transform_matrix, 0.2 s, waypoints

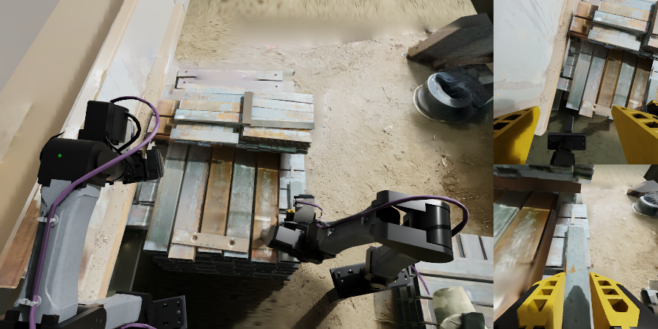R 214 -160 9, 79 -20 -58, -21 -98 5, 29. L 278 254 294, 45 2 -89, 1 -100 -1, 92. Camera -96 56 889, 50 -8 -86, -17 -99 0
right matrix: 0.578 -0.209 0.788 0.214 -0.083 -0.977 -0.199 -0.160 0.812 0.050 -0.582 0.009; gripper: 0.029
left matrix: 0.893 0.012 0.451 0.278 0.005 -1.000 0.018 0.254 0.451 -0.014 -0.892 0.294; gripper: 0.092

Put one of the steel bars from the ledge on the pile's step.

right matrix: 0.567 -0.220 0.794 0.210 -0.115 -0.975 -0.188 -0.157 0.816 0.016 -0.578 0.000; gripper: 0.028
left matrix: 0.892 0.007 0.453 0.278 0.001 -1.000 0.014 0.254 0.453 -0.012 -0.892 0.294; gripper: 0.093
